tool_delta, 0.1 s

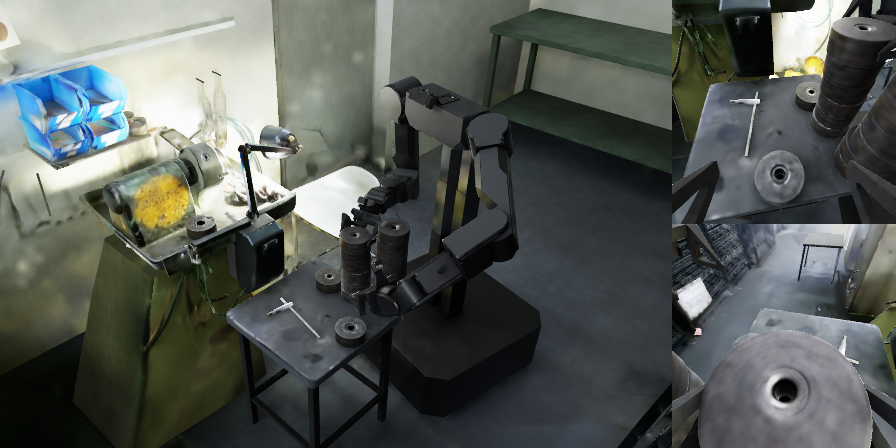R 61 1101 1524, -47 41 -78, -86 0 51, 98. L 85 1111 1283, -54 42 73, 80 0 59, 100. Camera 1332, 0 56 83, 100 0 0

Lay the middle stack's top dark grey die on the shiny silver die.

R536512486500506501478 L500500500500500500501
